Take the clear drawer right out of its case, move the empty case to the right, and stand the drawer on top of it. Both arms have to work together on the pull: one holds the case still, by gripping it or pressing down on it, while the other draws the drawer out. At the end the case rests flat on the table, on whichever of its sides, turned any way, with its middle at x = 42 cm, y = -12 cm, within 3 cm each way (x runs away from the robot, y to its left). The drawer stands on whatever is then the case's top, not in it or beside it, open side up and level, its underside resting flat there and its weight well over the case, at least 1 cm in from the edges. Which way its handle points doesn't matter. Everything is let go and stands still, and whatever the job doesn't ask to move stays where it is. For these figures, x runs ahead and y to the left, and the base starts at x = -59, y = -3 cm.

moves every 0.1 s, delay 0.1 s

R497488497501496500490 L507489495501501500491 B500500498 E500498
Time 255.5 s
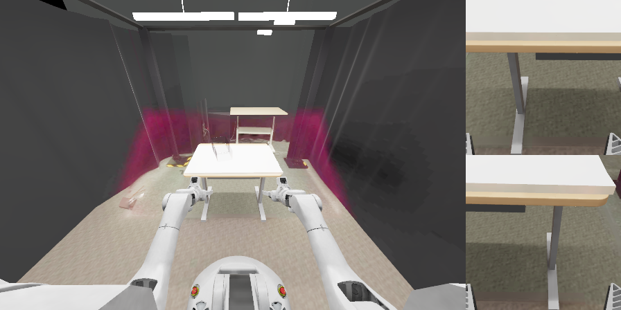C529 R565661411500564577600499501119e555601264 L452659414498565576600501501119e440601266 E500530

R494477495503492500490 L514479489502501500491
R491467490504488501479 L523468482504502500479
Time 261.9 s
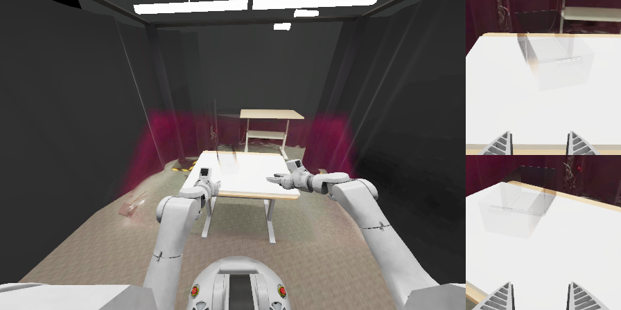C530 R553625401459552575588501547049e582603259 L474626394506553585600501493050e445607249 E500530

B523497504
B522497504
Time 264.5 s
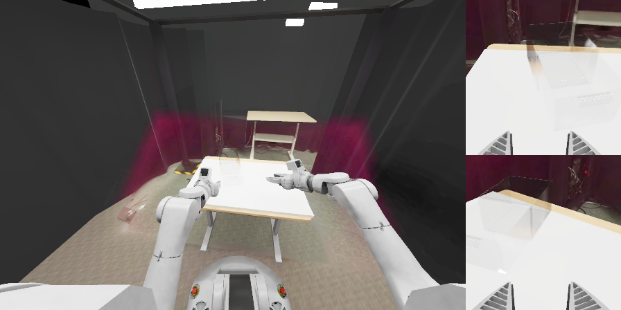C530 R553624400459552575588501548049e584601258 L475624393505553585600501493050e447605248 E500530

B523499505
B523499505
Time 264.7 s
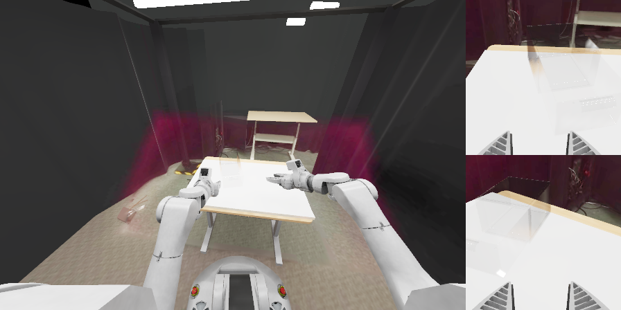C529 R554620398459552575588501548049e584598256 L476621391506553585600501493050e447602246 E500530

B523499505
B523499504
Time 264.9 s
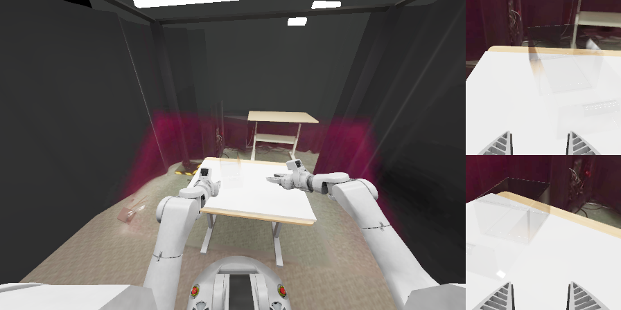C530 R554624402459552575588501548049e585601260 L476624395505553585600501494050e448605249 E500530

B522499504
B522499504
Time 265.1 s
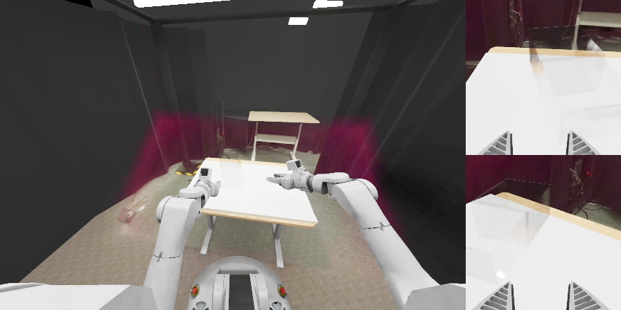C530 R553626399459552575588501547049e583603257 L475626393506553585600501493050e446607248 E500530

B522499504
B522499505
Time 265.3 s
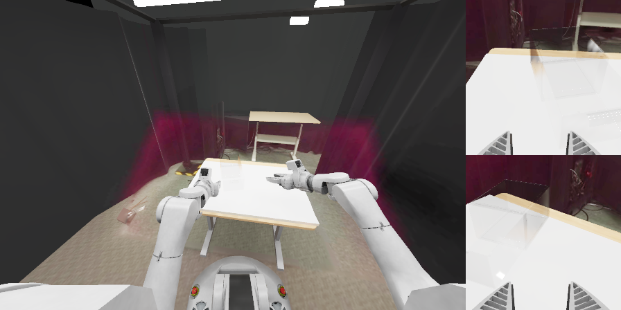C530 R553624402459552575588501548049e583602260 L474625394505553585600501493050e446606249 E500530

B523499505
B523499505
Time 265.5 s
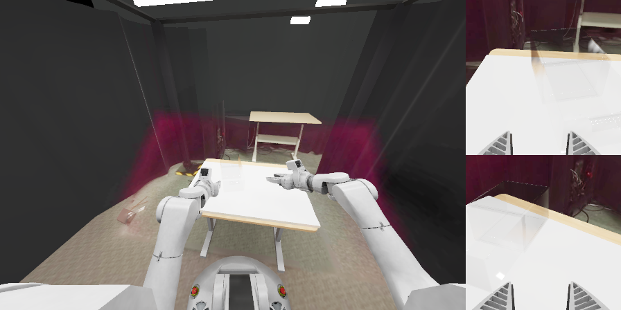C530 R555625401459552575588501548049e585602259 L476625394506553585600501493050e448606249 E500530

B523499504
B523499504
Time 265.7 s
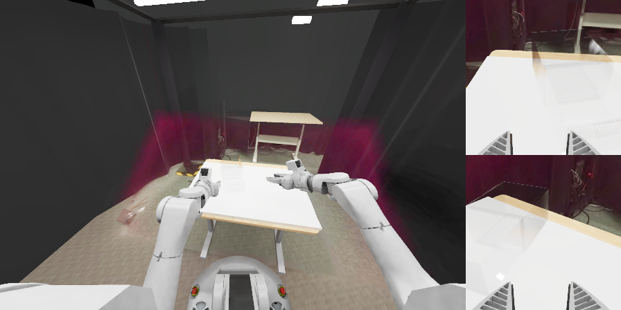C530 R552622402459552575588501548049e583599260 L474622395505553585600501493050e446603249 E500530

B523499504
B523499504
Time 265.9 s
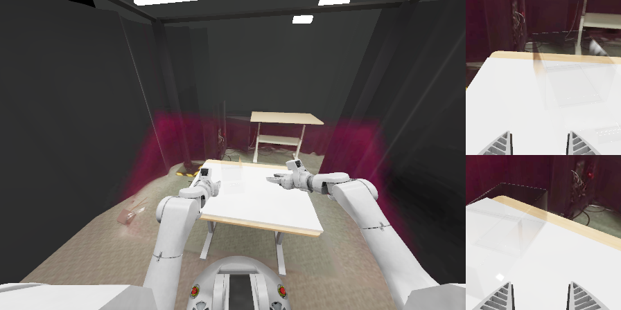C530 R554624401459552575588501548049e584602259 L475624394505553585600501493050e447605248 E500530

B523499504
B522499505
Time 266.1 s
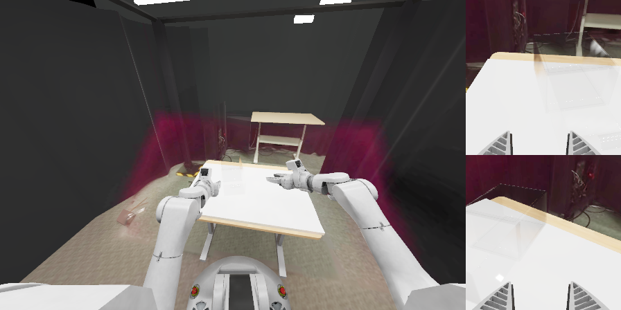C530 R554624401459552575588501548049e584602259 L476625394506553585600501493050e447606249 E500530

B522499505
B522499505
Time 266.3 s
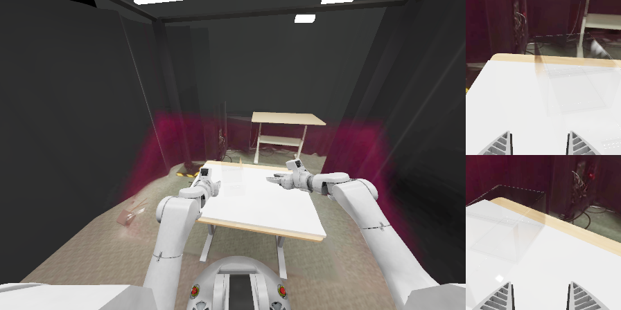C530 R553624402458552575587501549049e585601261 L475624395504553585600501494050e448605249 E500530

B517500503
B513500502
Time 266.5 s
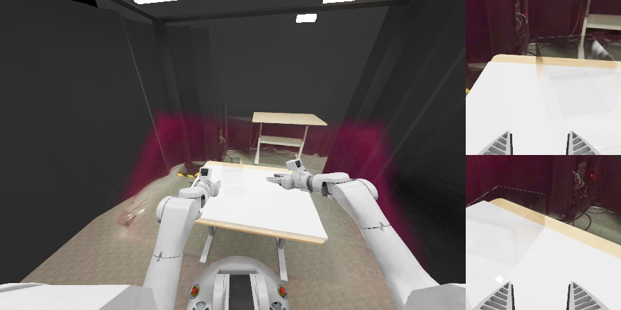C531 R551624399459552575588501548049e581601257 L473624392506553585600501493050e444605246 E500530

B508500501
B505500500
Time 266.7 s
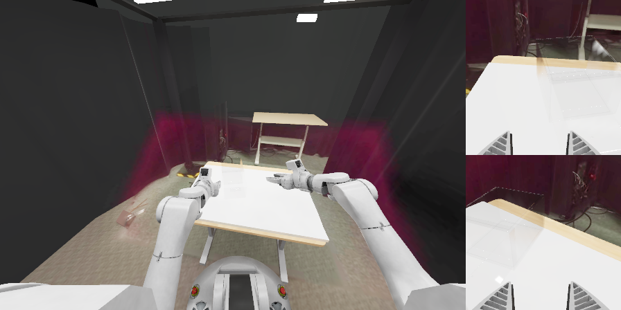C530 R550623400459552575588501547049e579601258 L471624394506553585600501492050e442605249 E500530

hold
hold
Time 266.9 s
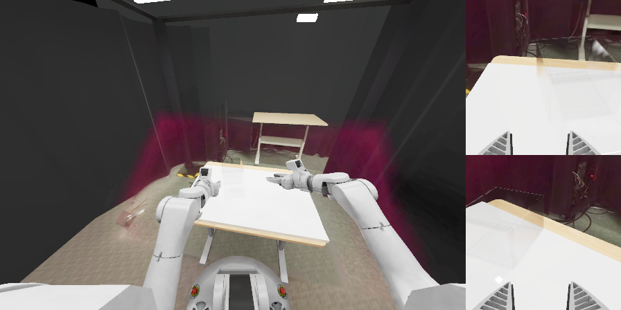C530 R550623400459552575588501547049e579601258 L471624394506553585600501492050e442605248 E500530

hold
R492501508 L502502504499499500500
R483502516500501500500 L503503508
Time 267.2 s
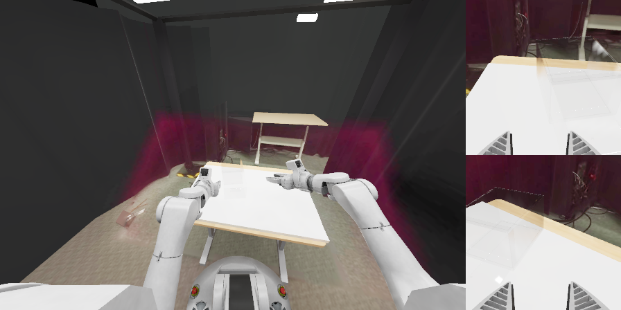C530 R549623400459552575588501547049e578601258 L471624394506553585600501493050e442605249 E500530

R473503526 L506505513498497500500
R468504532499502501500 L507506517498496500500
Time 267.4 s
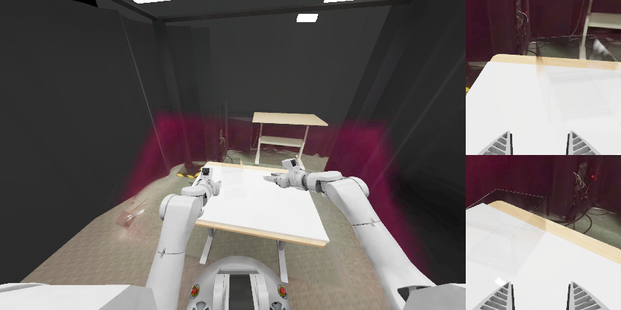C530 R545624404460552576588500547049e576601262 L472625395505554584600501494050e444605251 E500530

R463504538 L510506520498496500500
R459503542 L510506523498496500500
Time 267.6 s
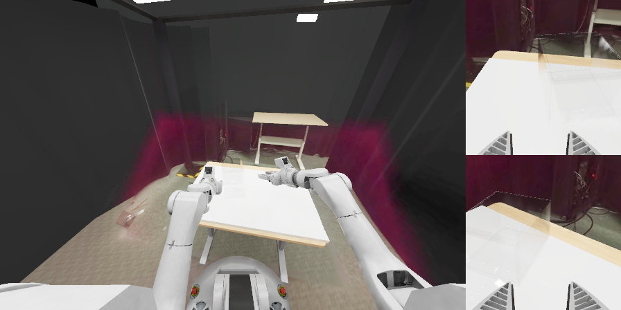C530 R538626411460552575589501546049e571600268 L473627399502556583600501497050e447604255 E500530

R456501545500502500500 L512505524498496500500
R455499546 L511504525498495500500
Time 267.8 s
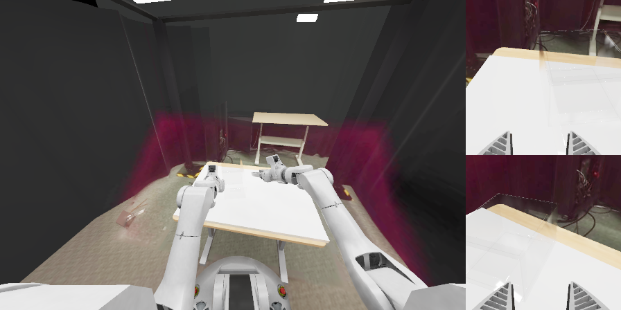C530 R528628421462553575590501544049e563598277 L475630404499558582600501501050e452603260 E500530

R454499544 L512504524498495499500e511492528
R457499543501501500500 L511504523498496499500e507491528
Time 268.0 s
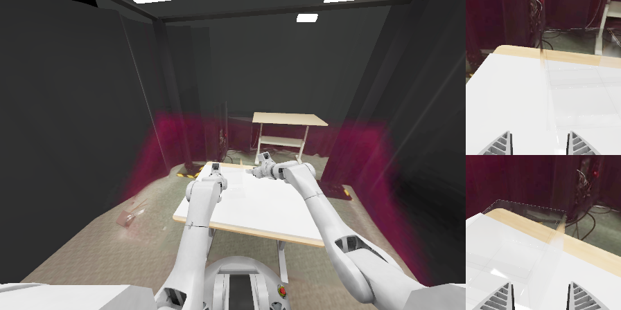C530 R521629428462553576590502544049e558595282 L478631407497559581600501503050e455602264 E500530

R461499538501502500495 L506504521498496500496
R464498533501501501495 L508503519498497500500
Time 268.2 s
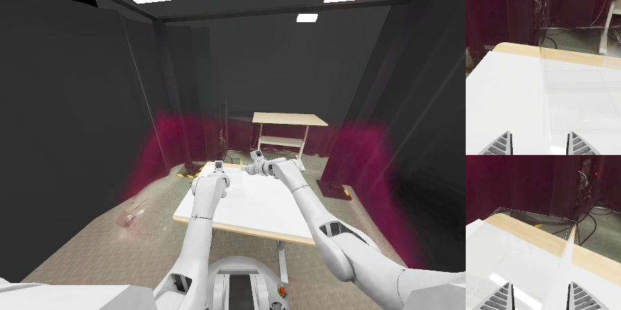C530 R511630438463553576591501542047e550589290 L479633412493561579600501507048e457600270 E500530

R473498524 L507501514499498500500
R480497518 L503499511e495496513
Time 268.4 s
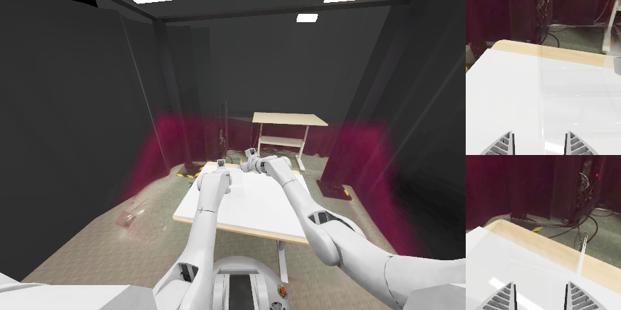C530 R507631442463553576591502542045e547586294 L481633415493562578600501508046e458598273 E500530

R489498510 L500499506e492498508
R495498504 L498499504
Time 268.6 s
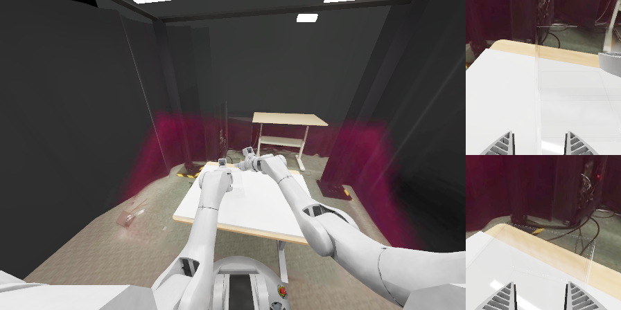C530 R504630445463553576591502542045e544584296 L481634416492562578600501509046e458598275 E500530

R499499501 L500499502
hold
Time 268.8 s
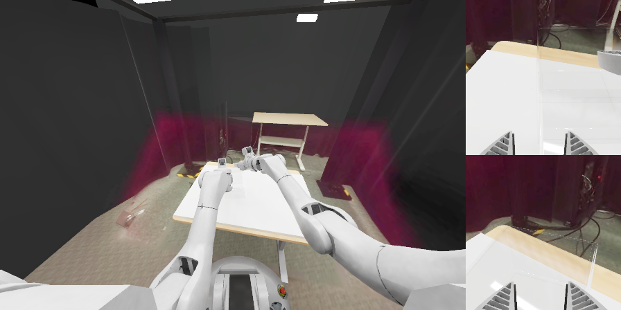C530 R503630445463553576591502542045e544583297 L481634416492562578600502509046e457598275 E500530

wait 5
R500503501 L500508504
R499505503 L500517508
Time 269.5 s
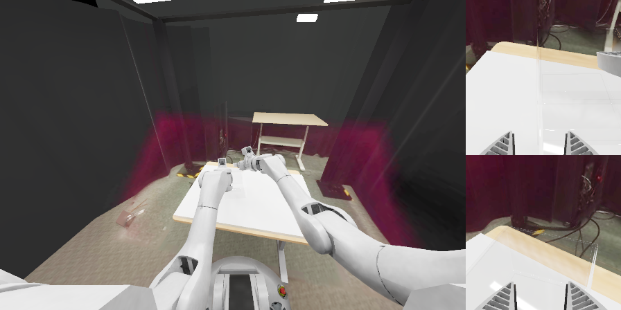C530 R503630445463553577591502543045e544583297 L481634417492562578600501509046e457598275 E500530

R499506504 L500521509500500499494
R499505504 L499519509500499499494
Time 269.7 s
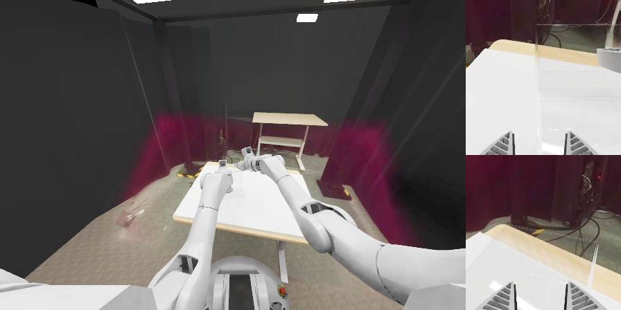C530 R503632446463553577591502542045e544582297 L481639419492561578600501509042e456597276 E500530

R499505503 L499516507e485498509
R499504502 L499512506e483498509
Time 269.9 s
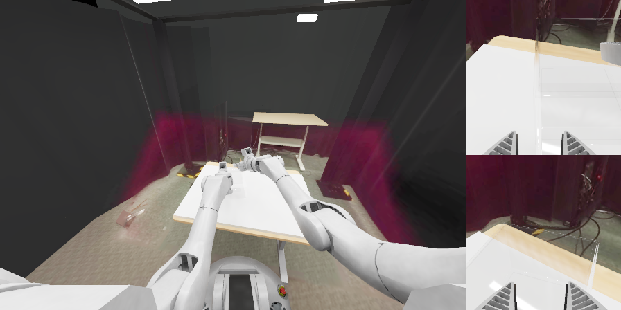C530 R502633447463553577591502542045e543582298 L483642420493562578600499509039e454597277 E500530

R499503502 L492509506500500502494
R499503502 L497507505500500501494
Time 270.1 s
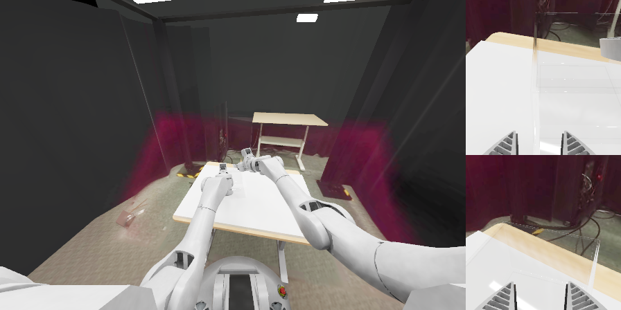C530 R502633447463553577591502542045e543581298 L481644421492562578600501510038e452597279 E500530

R499503502 L501506504
R500503501 L501505503
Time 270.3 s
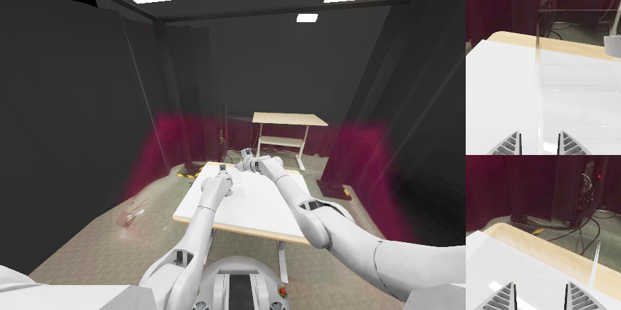C530 R502634448463553577591502542045e543581299 L481646423491562578599501510033e451597279 E500530

L501503502e490498505
R500503499 L501501501500501500482e489499505
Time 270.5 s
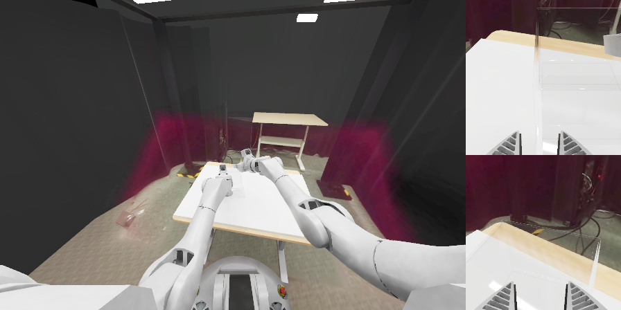C530 R502635448463553577591502542045e543581299 L482646423492562578600501510033e451597280 E500530

R500504499 L495499501500500501482
R501505498 L498499500500500500494
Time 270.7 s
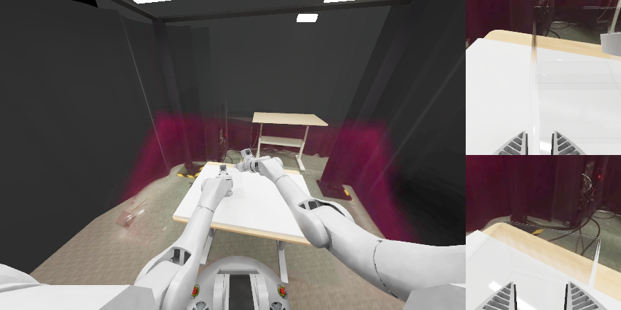C530 R502635448463552577590502543045e543581299 L481646423492562578600501509013e449596281 E500530

R501505498 L500500500500500500487
R501506497 L500500500500500500486
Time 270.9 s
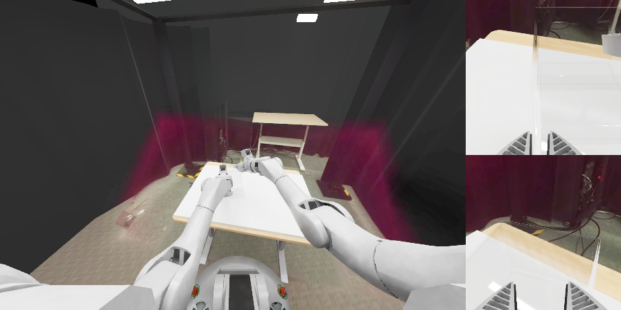C530 R502635448463552577590502543045e543581299 L481646423492562578600501509003e449596281 E500530

R501506497 Le494499502
R501506497 Le494499502
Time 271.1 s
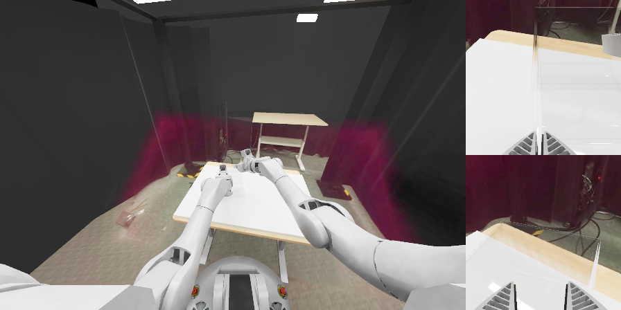C530 R502635448463552577590501543045e543581299 L482646423492562578600501509003e448596281 E500530

R501506497 L498500500
R501506497
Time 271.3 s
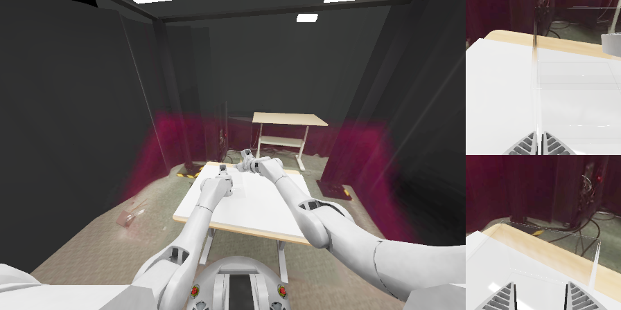C530 R502635448463552577590501543045e543581299 L481646423492562578600501509003e447596281 E500530

R501506496
R501506497
R501506497
R501505497
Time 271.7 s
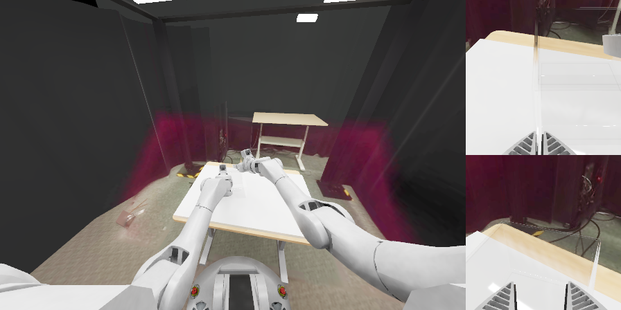C530 R502635448463551577590501543045e543581298 L481646423492562578600501509003e447596281 E500530

R501505497
R501505497
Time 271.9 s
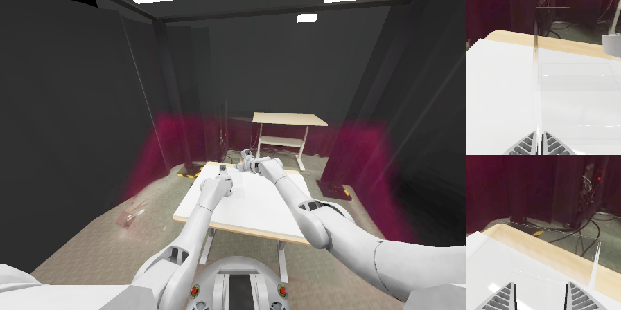C530 R502635448463551577590501543045e543581298 L481646423492562578600501509003e447596281 E500530

R501505497
R501505497
R501505497
R501505497
R501505497
R501505497
R501505497 L501499492
R501505498 L502499485
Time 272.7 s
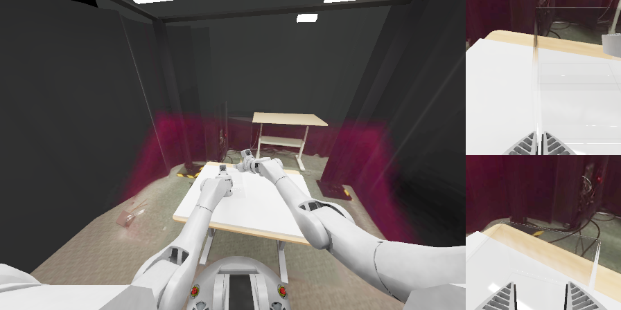C530 R502635448463551577590501543045e543581298 L481646423492562578600501509003e447596281 E500530

R501505498 L503500477
R501505497 L503501473
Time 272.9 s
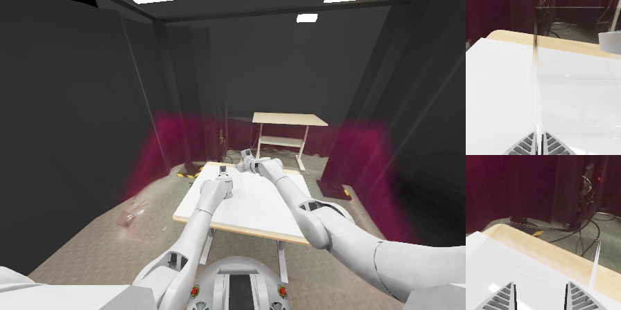C530 R502635448463551577590501543045e543581298 L482645419492561579600501509003e447598278 E500530

R501505497 L500501476
R501505498 L496501481
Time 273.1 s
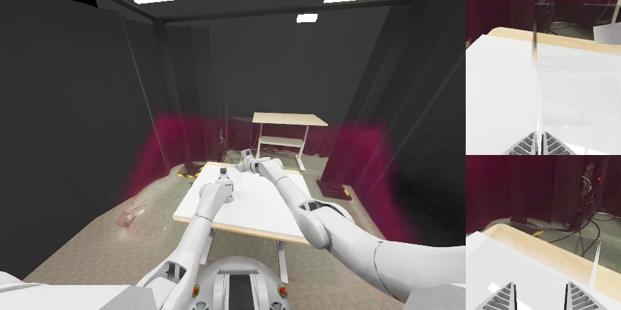C530 R502635448463551577590501543045e543581298 L482645414492561579600501509003e447599274 E500530

R501504498 L491499486e490504489
R501502498 L489497488e488503491
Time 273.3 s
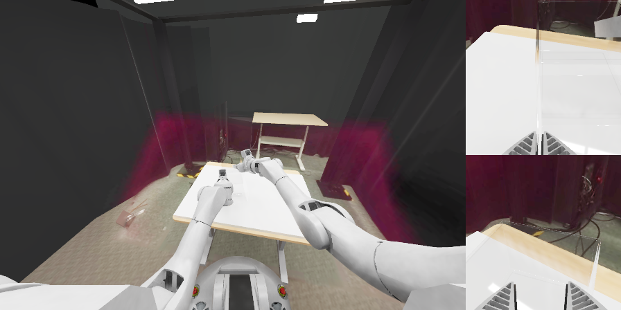C530 R502635448463551577590501543045e543581298 L481645410493562578600500509003e446601270 E500530

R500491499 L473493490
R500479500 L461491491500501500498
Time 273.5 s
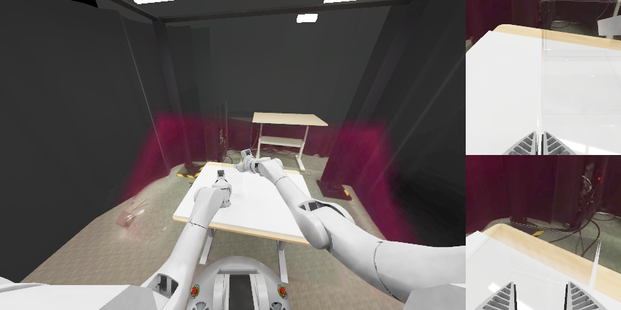C530 R502635447463553577590502543045e543581299 L477643408493561579600500509002e442601268 E500530

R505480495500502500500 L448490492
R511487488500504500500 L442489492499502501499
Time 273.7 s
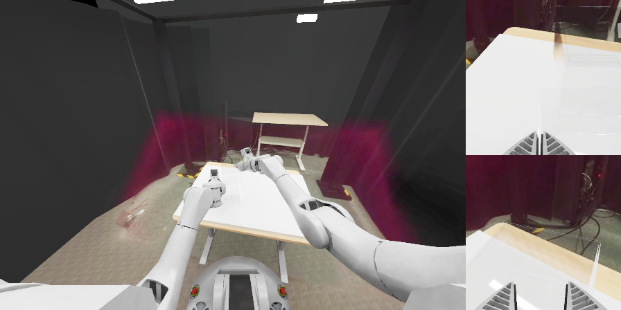C530 R502631447463553577591502542045e543582298 L470641407493561579600500509002e438602266 E500530

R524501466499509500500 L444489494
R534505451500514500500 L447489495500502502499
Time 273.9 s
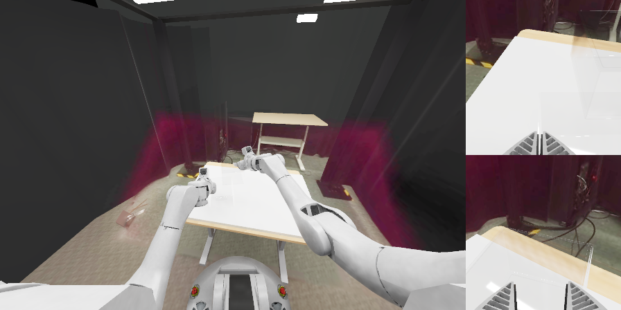C530 R507628442469552579593501536045e543587291 L455638406494562579600500507001e430601264 E500530

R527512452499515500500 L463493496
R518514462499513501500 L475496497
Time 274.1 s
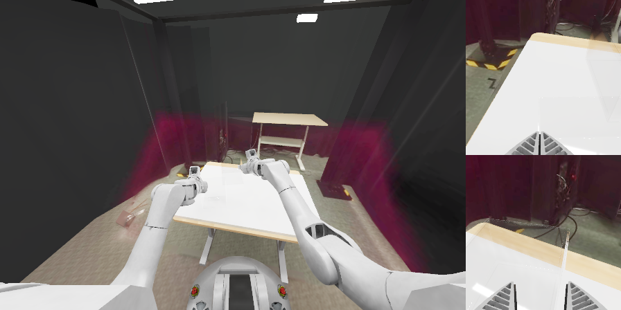C530 R512629434476553582596500528045e542592284 L449637406495561579600501506000e425600263 E500530

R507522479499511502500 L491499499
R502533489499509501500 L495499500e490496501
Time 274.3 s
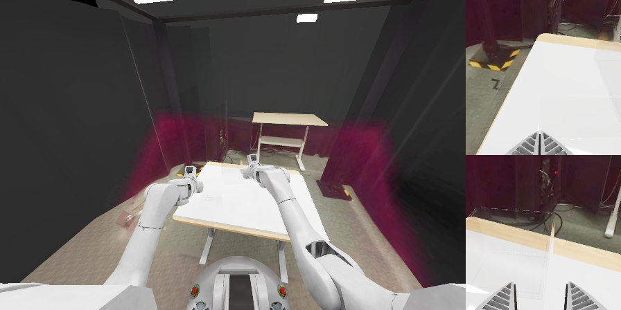C530 R515633428483553583598501520045e538595276 L445636405494561579600501506000e423600262 E500530

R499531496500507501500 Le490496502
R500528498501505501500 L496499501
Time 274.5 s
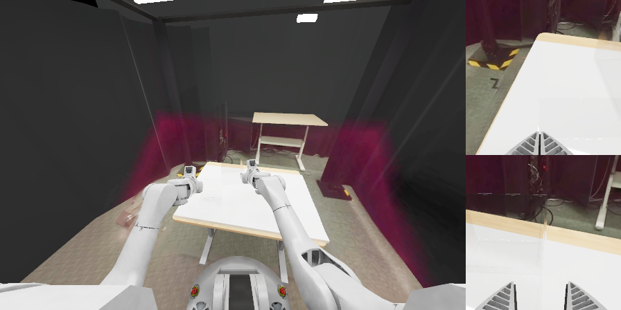C530 R516640426488554584599501514045e535595273 L445636405495562579600501506000e421599262 E500530

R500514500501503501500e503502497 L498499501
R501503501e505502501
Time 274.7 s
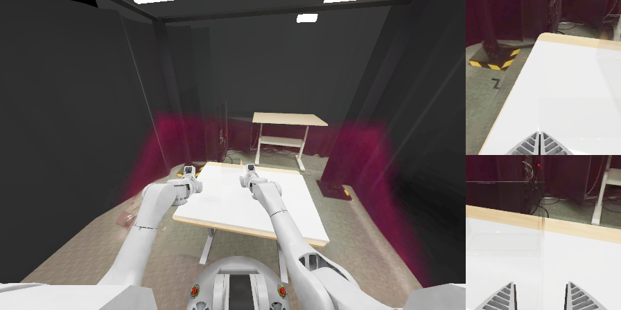C530 R515645426490553584599501511045e534595271 L445636405495562579600501506000e420599262 E500530

R502497503
R501494503
